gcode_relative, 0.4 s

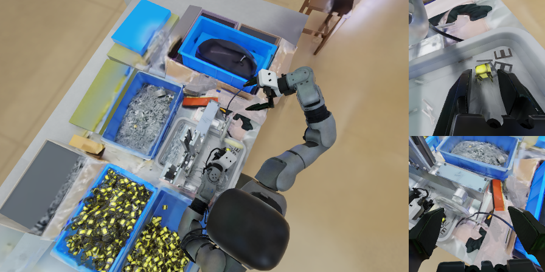R 173 -341 263, 68 43 -59, 52 -85 -3, 82. L 137 -195 20, -6 -85 -53, -95 21 -22, 32. Camera 146 -6 853, 13 -23 -96, -86 -50 0

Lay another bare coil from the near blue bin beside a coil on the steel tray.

T2 G91 G1 X-0.1 Y3.6 Z2.5 A0.5 B-0.3 C-0.4 S33.2
